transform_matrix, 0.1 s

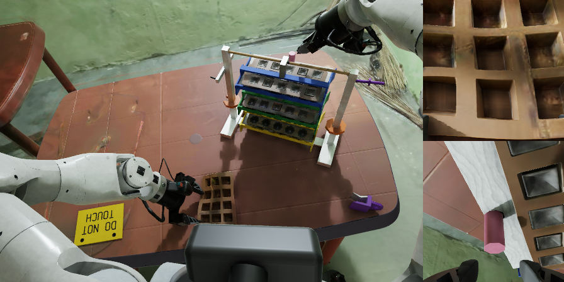R 645 -119 323, 36 49 -79, -80 60 0, 29. L 311 176 17, 0 -57 -82, -100 -1 0, 82. Camera -4 -11 851, 54 17 -82, 9 -99 -14
right matrix: -0.476 -0.801 0.363 0.645 -0.635 0.598 0.488 -0.119 -0.608 0.002 -0.794 0.323; gripper: 0.029
left matrix: 0.006 -1.000 0.002 0.311 -0.821 -0.006 -0.571 0.176 0.571 0.002 -0.821 0.017; gripper: 0.082

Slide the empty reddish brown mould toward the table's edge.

right matrix: -0.476 -0.801 0.363 0.645 -0.636 0.599 0.487 -0.119 -0.608 0.001 -0.794 0.323; gripper: 0.030
left matrix: 0.004 -1.000 -0.001 0.311 -0.820 -0.003 -0.572 0.161 0.572 0.003 -0.820 0.017
